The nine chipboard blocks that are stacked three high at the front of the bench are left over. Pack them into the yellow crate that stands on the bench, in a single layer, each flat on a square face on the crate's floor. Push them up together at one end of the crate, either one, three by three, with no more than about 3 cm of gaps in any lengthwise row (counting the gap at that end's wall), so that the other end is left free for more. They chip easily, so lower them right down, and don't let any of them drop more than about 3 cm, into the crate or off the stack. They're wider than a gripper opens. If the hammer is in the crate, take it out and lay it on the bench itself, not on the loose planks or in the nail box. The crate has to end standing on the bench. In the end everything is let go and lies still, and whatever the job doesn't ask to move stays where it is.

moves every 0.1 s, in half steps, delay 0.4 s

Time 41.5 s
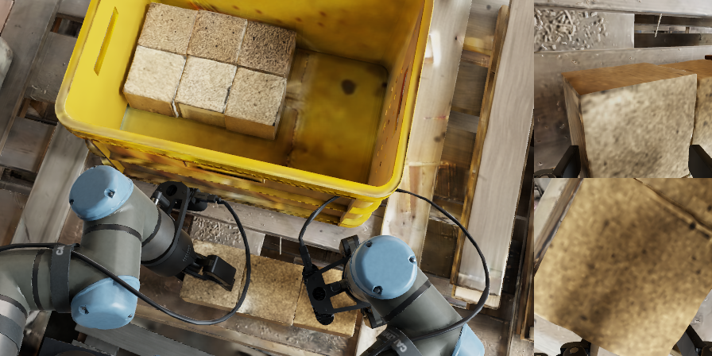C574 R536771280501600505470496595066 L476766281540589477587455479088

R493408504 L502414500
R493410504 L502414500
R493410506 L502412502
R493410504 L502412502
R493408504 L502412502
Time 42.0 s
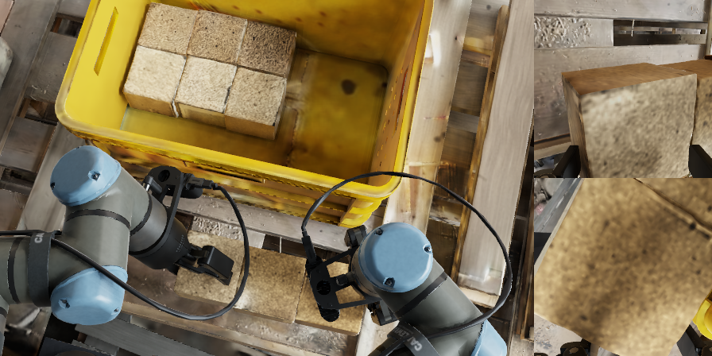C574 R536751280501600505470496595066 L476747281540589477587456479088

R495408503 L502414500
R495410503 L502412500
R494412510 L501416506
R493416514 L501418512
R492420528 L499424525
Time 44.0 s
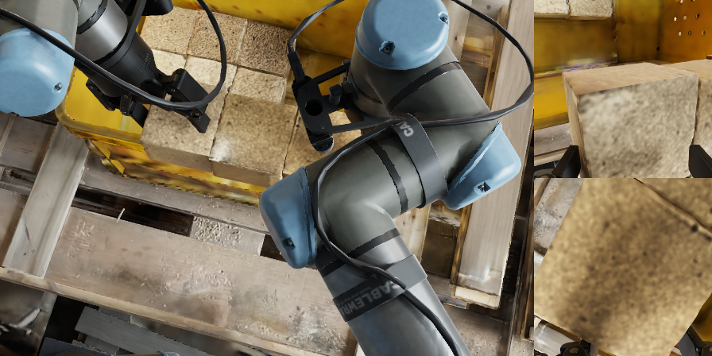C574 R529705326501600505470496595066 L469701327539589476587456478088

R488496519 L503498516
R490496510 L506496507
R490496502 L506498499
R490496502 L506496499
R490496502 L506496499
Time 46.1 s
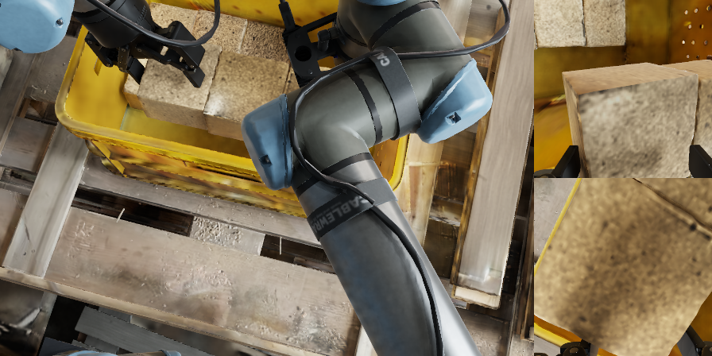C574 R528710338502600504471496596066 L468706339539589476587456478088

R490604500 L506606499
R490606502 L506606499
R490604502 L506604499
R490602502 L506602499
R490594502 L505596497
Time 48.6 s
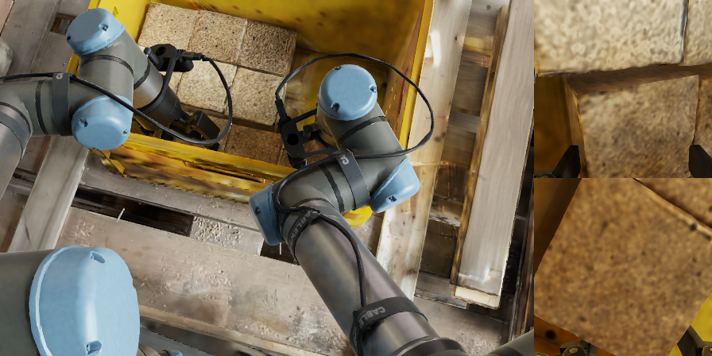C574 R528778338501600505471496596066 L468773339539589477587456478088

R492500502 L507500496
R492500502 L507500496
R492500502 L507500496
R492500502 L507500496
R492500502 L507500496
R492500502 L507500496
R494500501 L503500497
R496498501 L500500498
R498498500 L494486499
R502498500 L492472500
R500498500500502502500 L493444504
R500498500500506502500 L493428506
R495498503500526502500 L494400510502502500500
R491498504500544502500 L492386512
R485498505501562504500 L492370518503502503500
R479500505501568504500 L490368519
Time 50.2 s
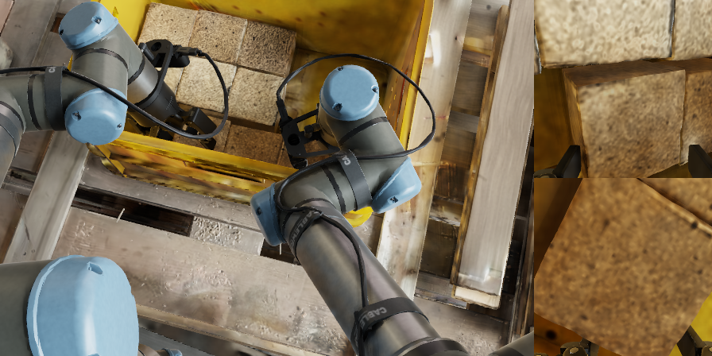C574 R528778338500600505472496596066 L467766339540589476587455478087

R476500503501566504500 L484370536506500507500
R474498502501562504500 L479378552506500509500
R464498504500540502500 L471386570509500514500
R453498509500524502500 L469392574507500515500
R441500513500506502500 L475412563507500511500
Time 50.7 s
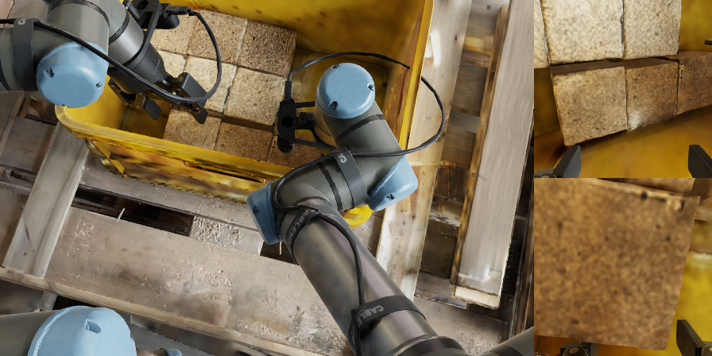C574 R525778338501600505517495598066 L465738343538590477587457476087

R440500515 L482432549504500509500
R440500515 L491466523
R446498514 L496486511
R459498509
R467498507
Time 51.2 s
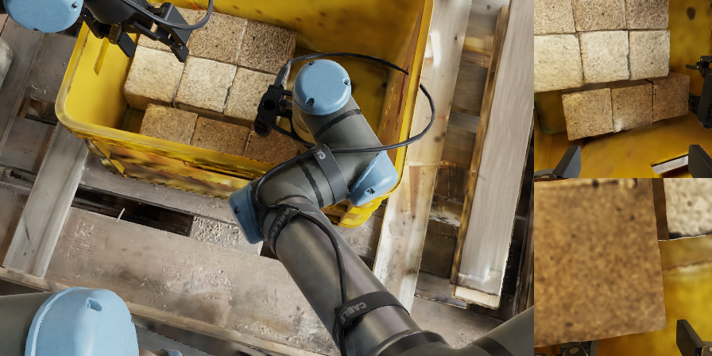C574 R515778340500600505535495593066 L459715358529594483591467474087

R479500505
R483500506
R493500504
R495498503
R496498501
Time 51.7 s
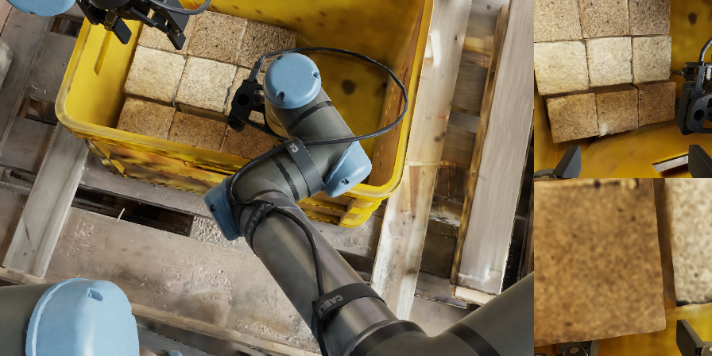C574 R507778342500600505535495593066 L458714359528595483591468474087

R496498501
R496498501
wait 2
R502492502
R507486503
R514454509
R522428516
R526392523
R526376527
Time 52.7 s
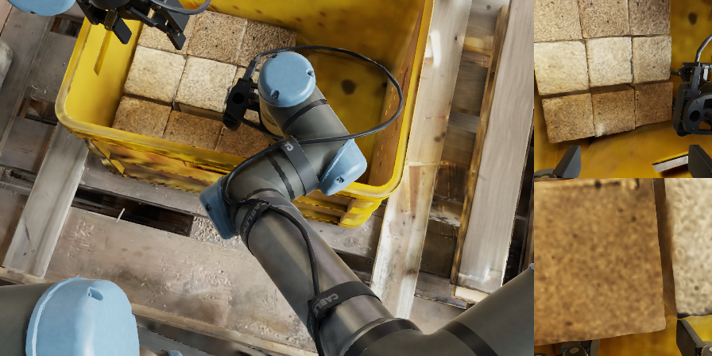C574 R506777342500600505535495593066 L458714359528595483591468474087

R527362531500500500507
R527362531500500500507
R527362531500500500509
R525360529
R527362529500500498506
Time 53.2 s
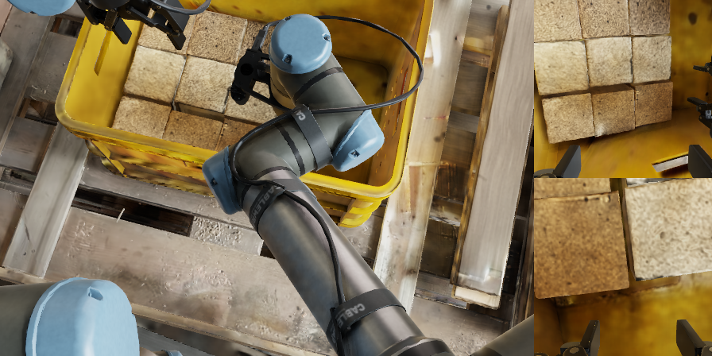C574 R511754347500600505535495593066 L458714359528595483591468474087

R527362529
R539376518500500500507
R550392503
R572422472500500500507
R585438450
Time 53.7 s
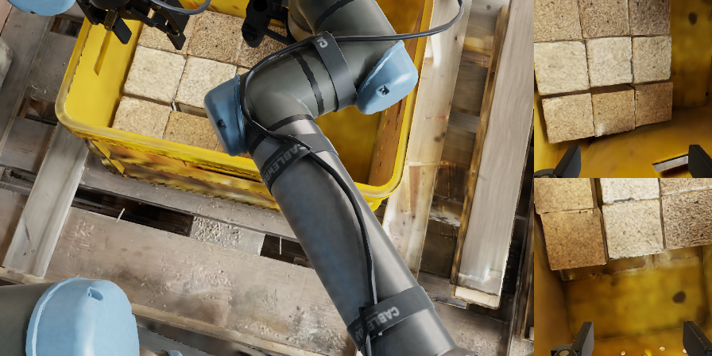C574 R516722354500600505535495594078 L458714359528595483591468474087

R578468448500500498505
R559480460
R529496481
R514498491
R506502499
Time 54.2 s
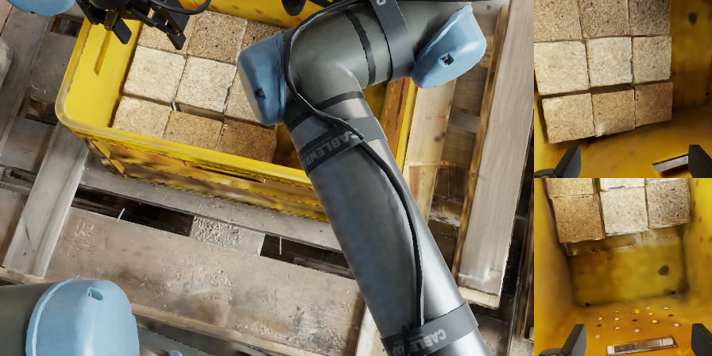C574 R530704348500600505535495594086 L458714359528595483591468474087

R504502499
R504502499
R504502499
R504502499
hold
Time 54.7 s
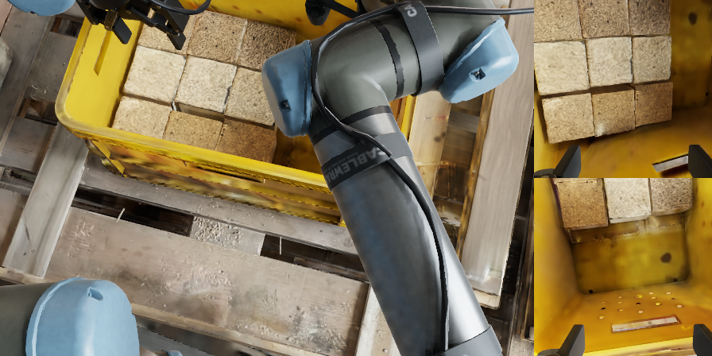C574 R533703346500600505535495594087 L458714359528595483591468474087

hold
hold
hold
hold
hold
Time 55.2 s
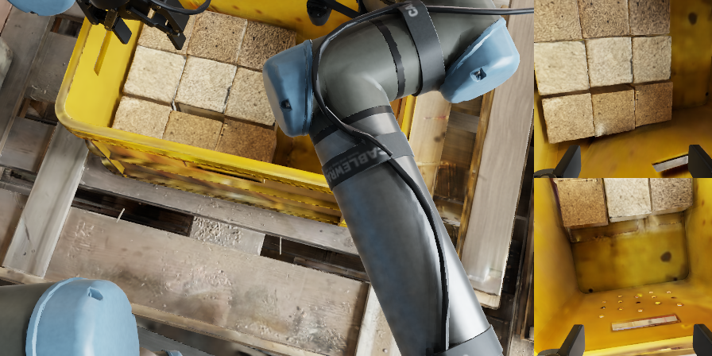C574 R534703346501600505535495594087 L458714359528595483591468474087

hold
hold
hold
hold
hold
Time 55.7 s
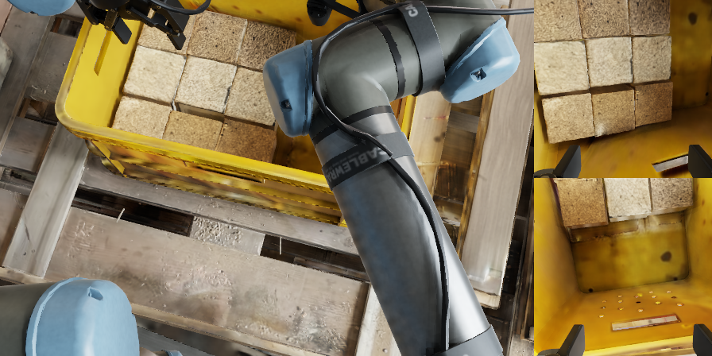C574 R534703346501600505535495594087 L458714359528595483591468474087

done
